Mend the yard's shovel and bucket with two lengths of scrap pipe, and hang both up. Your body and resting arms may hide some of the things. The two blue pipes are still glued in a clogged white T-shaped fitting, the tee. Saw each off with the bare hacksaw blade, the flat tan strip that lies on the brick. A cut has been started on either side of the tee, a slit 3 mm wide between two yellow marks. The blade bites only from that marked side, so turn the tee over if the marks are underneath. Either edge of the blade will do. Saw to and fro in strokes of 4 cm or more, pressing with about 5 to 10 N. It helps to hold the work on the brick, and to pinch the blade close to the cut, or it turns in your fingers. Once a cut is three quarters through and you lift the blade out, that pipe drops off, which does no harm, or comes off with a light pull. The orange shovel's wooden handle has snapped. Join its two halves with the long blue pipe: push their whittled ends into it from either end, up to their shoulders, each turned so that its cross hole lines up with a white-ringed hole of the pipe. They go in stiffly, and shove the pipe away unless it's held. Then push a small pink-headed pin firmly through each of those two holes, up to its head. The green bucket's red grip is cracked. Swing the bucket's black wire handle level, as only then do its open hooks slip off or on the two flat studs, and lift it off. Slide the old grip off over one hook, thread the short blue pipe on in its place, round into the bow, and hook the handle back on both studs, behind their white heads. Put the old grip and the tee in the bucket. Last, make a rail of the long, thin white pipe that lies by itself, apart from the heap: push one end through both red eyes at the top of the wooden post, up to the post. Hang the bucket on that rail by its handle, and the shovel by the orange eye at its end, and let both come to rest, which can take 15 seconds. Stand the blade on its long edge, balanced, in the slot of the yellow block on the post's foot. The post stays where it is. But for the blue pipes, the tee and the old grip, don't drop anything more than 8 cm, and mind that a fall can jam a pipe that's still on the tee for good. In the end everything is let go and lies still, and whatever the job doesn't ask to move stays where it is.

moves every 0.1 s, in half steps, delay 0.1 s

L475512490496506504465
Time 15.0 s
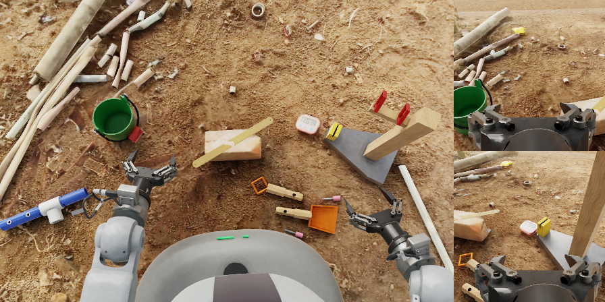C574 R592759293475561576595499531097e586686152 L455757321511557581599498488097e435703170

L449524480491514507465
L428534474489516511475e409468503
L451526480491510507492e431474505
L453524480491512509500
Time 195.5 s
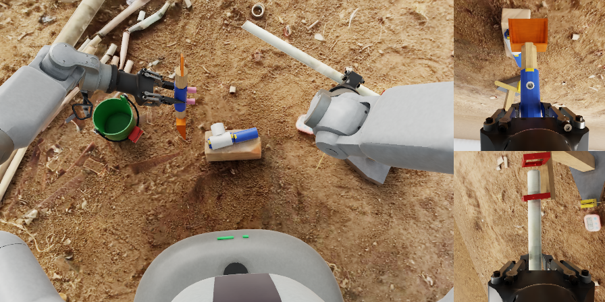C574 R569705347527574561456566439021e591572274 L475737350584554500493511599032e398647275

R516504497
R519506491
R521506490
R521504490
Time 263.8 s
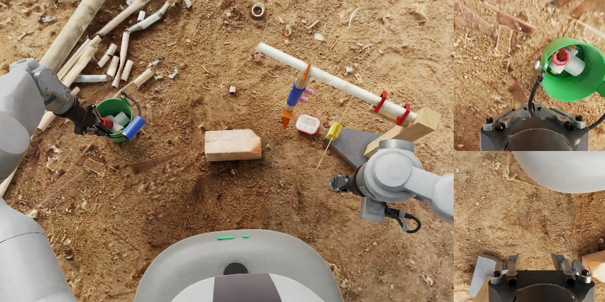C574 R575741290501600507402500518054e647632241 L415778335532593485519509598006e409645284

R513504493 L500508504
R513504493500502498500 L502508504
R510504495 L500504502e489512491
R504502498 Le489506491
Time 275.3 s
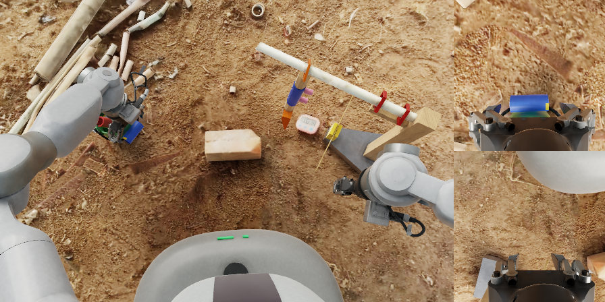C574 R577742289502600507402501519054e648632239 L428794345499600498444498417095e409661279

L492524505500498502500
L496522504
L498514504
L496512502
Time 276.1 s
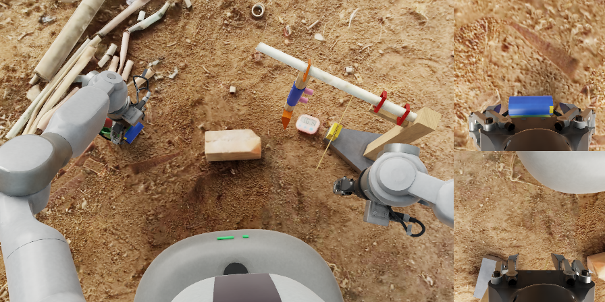C574 R577742289502600507402501519054e648632239 L427801346499600498445498417095e415667280

L498510500500500500460
L498504502500500500460
L498502502500500500460
L498500502500500500460
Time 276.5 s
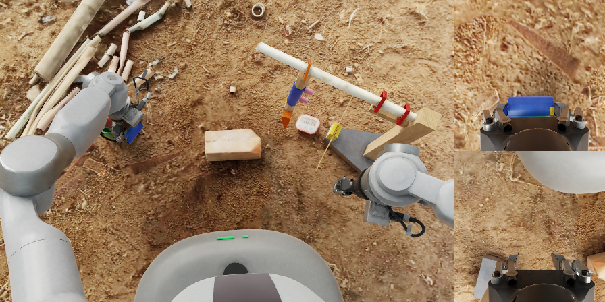C574 R577742289502600507402501519054e648632239 L427802346499600498445497417071e416668280

L498500500500500500460
L498500500500500500460
L500500500
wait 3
L512470495
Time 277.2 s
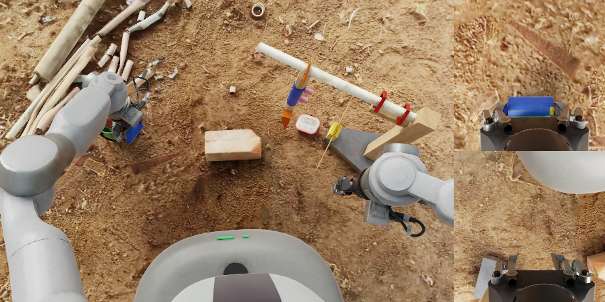C574 R577742289502600507402501519054e648632239 L427802346499600498445497417071e414666280

L527442488
L533420492
L533418494
L514416505
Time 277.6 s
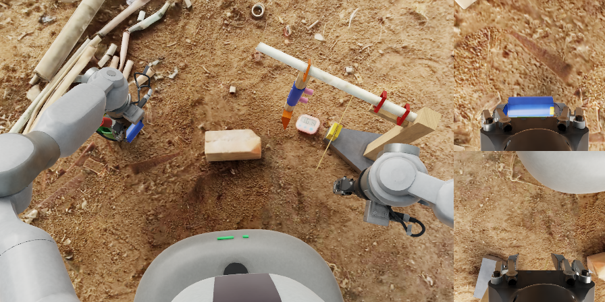C574 R577742289502600507402501519054e648632239 L430789344498600497445497416071e407659279

L501416510
L486420521
L476424526
L463434533e485480493
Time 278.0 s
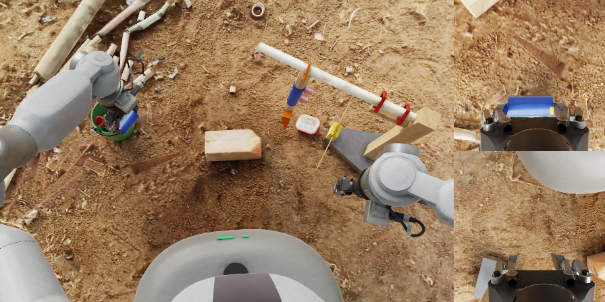C574 R577742289502600507402501519054e648632239 L428773346499600497445497417071e402651277

L453442538e490486495
L443458542
L436468545
L455482533
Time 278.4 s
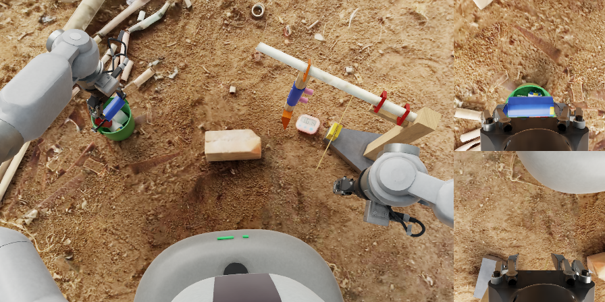C574 R577742289502600507402501519054e648632239 L417764354499600497444497417071e401648278

L466480525
L472474520
L481454519
L493438515504498498490
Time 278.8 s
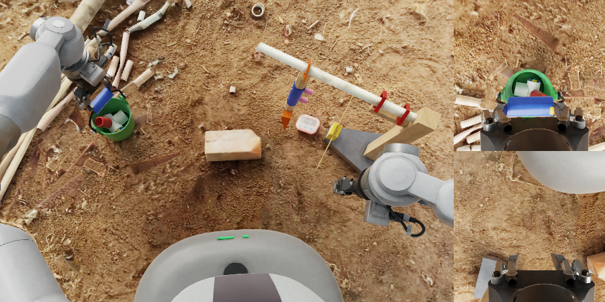C574 R577742289502600507402501519054e648632239 L412760356498600496445496417071e401646278

L507420515506498496490
L513412511504496494490
L541412509499490490490
L564416509495482484490
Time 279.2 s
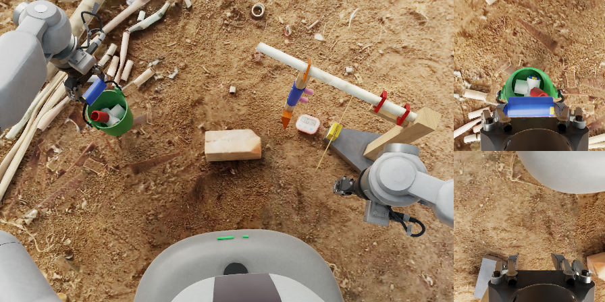C574 R577742289502600507402501519054e648632239 L414744357502600497449498414071e398640276

L575436510495484484490
L569454509497486486490
L564466505497488488490
L566468507497488488490e513478513
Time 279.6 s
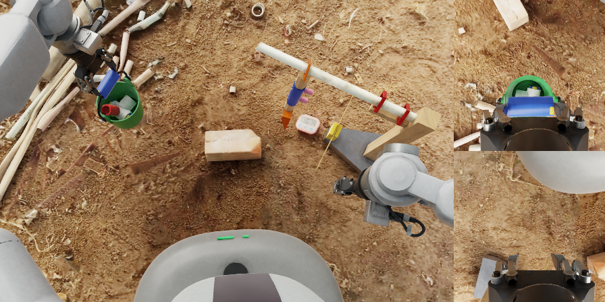C574 R577742289502600507402501519054e648632239 L428735357513599493459499409071e399637278

L571468510497488488490e515476515
L563470511499488490490
L562472509499488490490
L567470509497490488490
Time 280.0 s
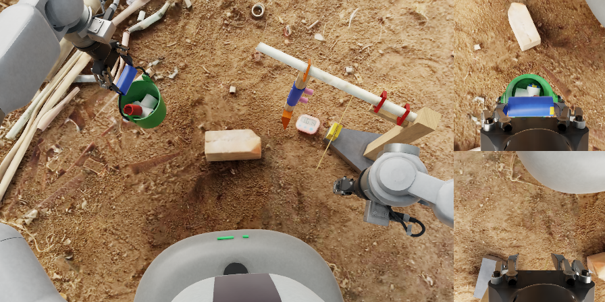C574 R577742289502600507402501519054e648632239 L441730358522597492468500405071e402635281

L571468510497492488490
L567468513499490486490e515482513
L567468513499488486490e515480511
L561468515499490490490
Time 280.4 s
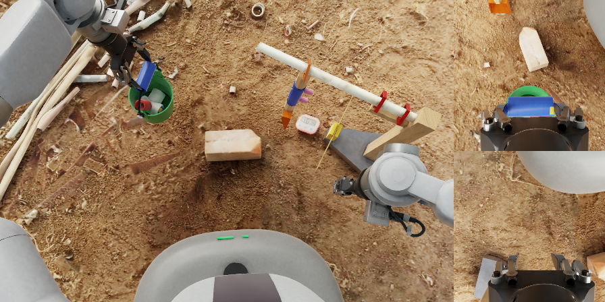C574 R577742289502600507402501519054e648632239 L455725360532594492476500403071e404634283

L565468513499492488490
L567464517499492486490
L563464519499492486490
L563464519499492486490
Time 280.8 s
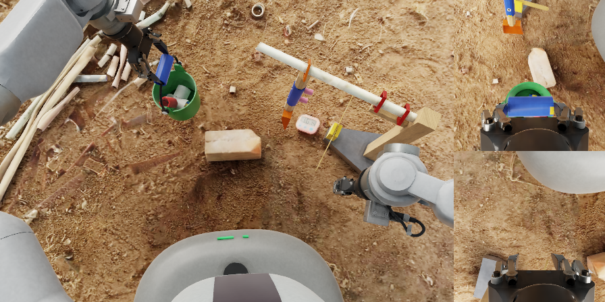C574 R577742289502600507402501519054e648632239 L468719362540591492481500402071e408633285

L563464519499490484490e519486512
L561464521499492486490e519484514
L556462524501492488490
L560458525499492486490
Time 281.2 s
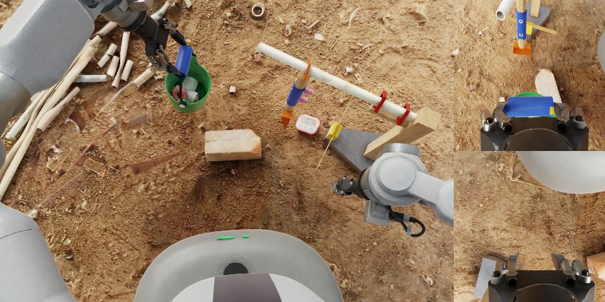C574 R577742289502600507402501519054e648632239 L480714364549587493486499401071e412632288

L558458525499494484490
L568454527499494482490
L576446532500490480490
L582442534500492480490
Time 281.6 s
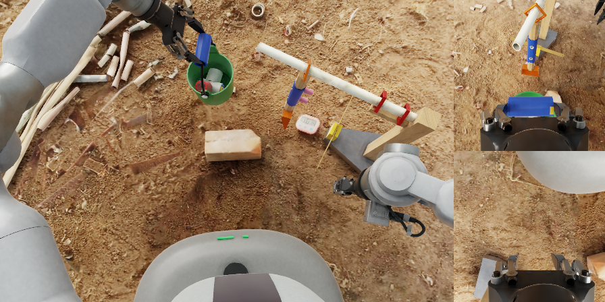C574 R577742289502600507402501519054e648632239 L494705369559580494491499400071e417633291

L577442536500494480490
L570446533499494482490
L566448533499492482490
L538466521501496488490
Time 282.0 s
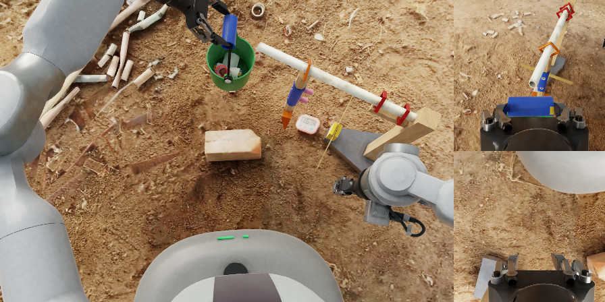C574 R577742289502600507402501519054e648632239 L509696375569572496495499400071e424633294

L513484511
L500492506
L502492504
L502492504
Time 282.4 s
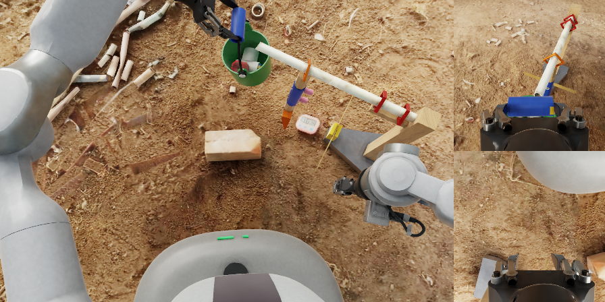C574 R577742289502600507402501519054e648632239 L510695376570571496495499400071e426634295

L502492504
L502492502
L504492500
L504492502
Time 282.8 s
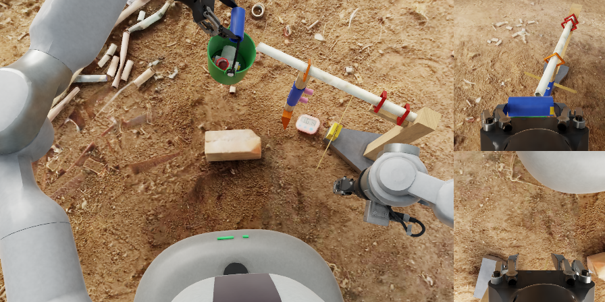C574 R577742289502600507402501519054e648632239 L510695376570571497496499400071e426634295

L504492502
L504492502
L502492502
L502492502
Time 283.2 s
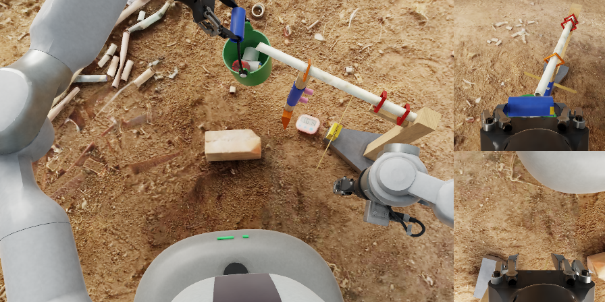C574 R577742289502600507402501519054e648632239 L510695376570571497496500400071e426634295

L502492502
L502492502
L502492502
L502494500
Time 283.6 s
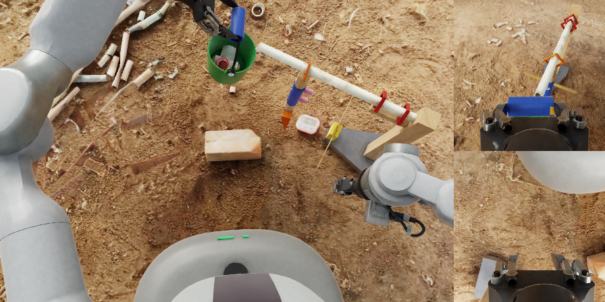C574 R577742289502600507402501519054e648632239 L510694376570571497496500400071e426634295

L502496500
hold
hold
hold
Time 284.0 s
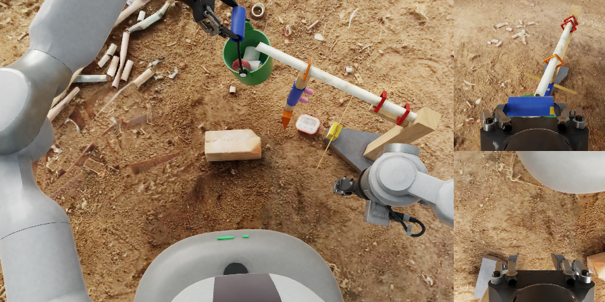C574 R577742289502600507402501519054e648632239 L510694376571571497496500400071e426634295

hold
hold
hold
hold
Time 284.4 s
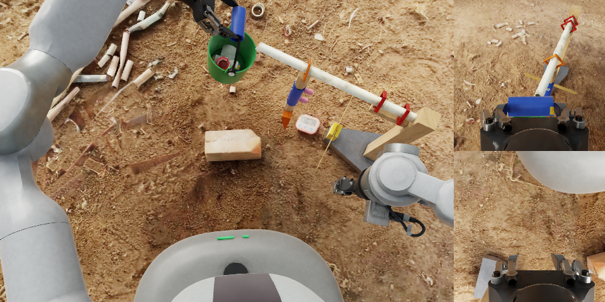C574 R577742289502600507402501519054e648632239 L510694376571571497496500400071e426634295

hold
hold
hold
hold
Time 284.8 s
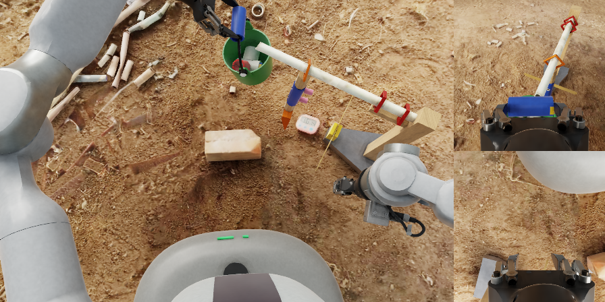C574 R577742289502600507402501519054e648632239 L510694376571571497496500400071e426634295

hold
hold
hold
hold
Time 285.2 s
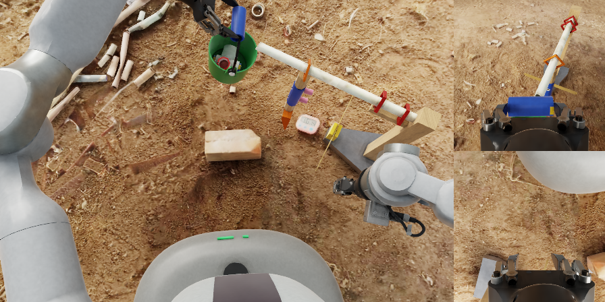C574 R577742289502600507402501519054e648632239 L510694376571571497496500400071e426634295

hold
hold
hold
hold
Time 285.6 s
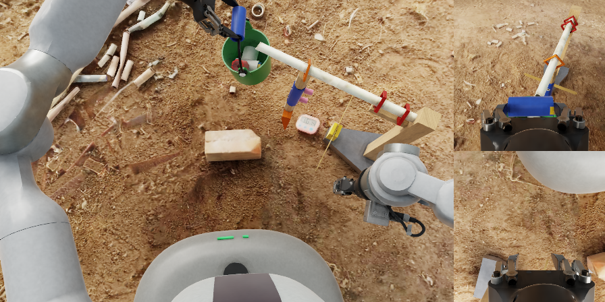C574 R577742289502600507402501519054e648632239 L510694376571571497496500400071e426634295

hold
hold
hold
hold
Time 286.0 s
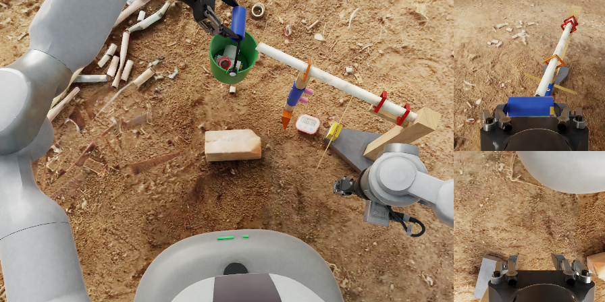C574 R577742289502600507402501519054e648632239 L510694376571571497496500400071e426634295

hold
hold
hold
hold
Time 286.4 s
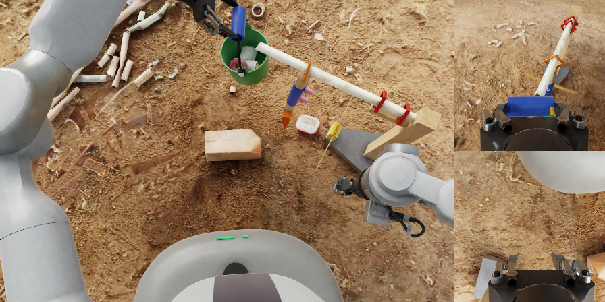C574 R577742289502600507402501519054e648632239 L510694376571571497496500400071e426634295

hold
hold
hold
hold
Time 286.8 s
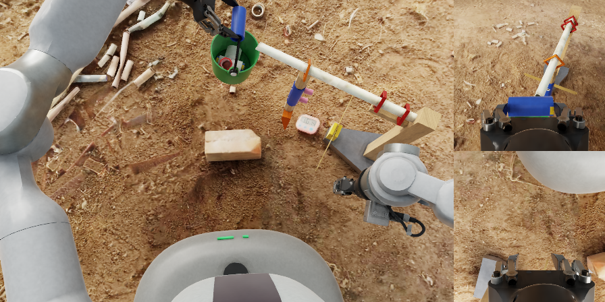C574 R577742289502600507402501519054e648632239 L510694376571571497496500400071e426634295

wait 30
L519500491
L535502483
L548502472500504500490
L550500472498506498490
L546502475498506498490
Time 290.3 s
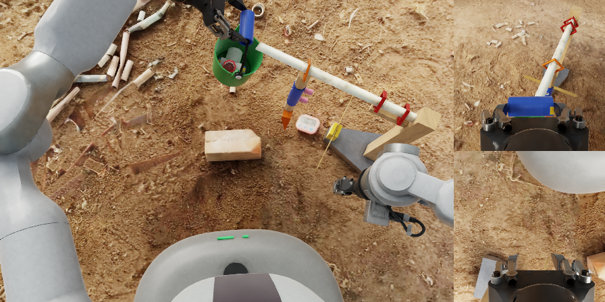C574 R577742289502600507402501519054e648632239 L517694373570571496495500400071e426634295

L542506477
L538506479500504500490
L536506479
L523504486
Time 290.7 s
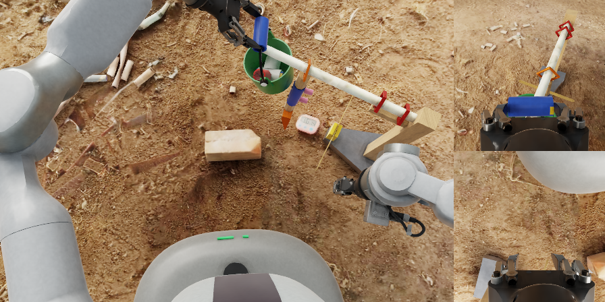C574 R577742289502600507402501519054e648632239 L525695369570571495493500400071e428634295

L519508487500504498490
L521508490
L519508489
L515508489
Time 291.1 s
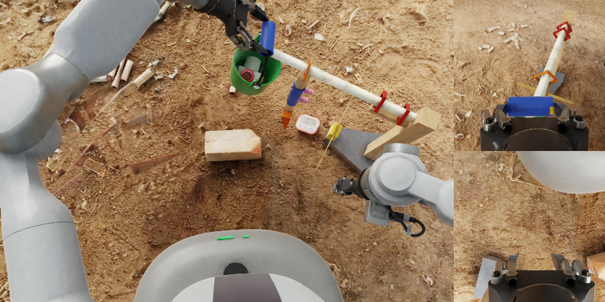C574 R577742289502600507402501519054e648632239 L528697368570571494492500400071e429635295

L515510491e508496503
L511508493e508494503
L504510494
L502508498
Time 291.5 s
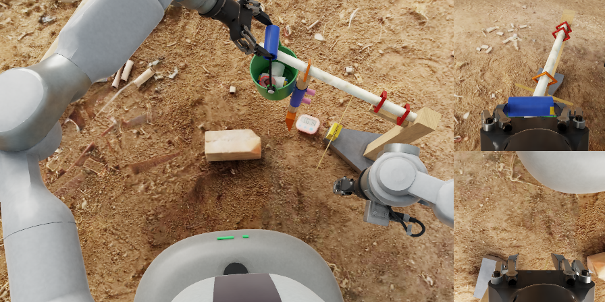C574 R577742289502600507402501519054e648632239 L529698367571571494492500400071e429635296

L502512498
L502516496
L502512498
L502504498
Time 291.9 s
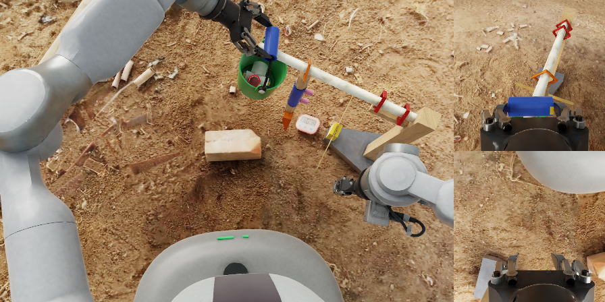C574 R577742289502600507402501519054e648632239 L529700367571570494492500400071e429635296

hold
hold
hold
hold
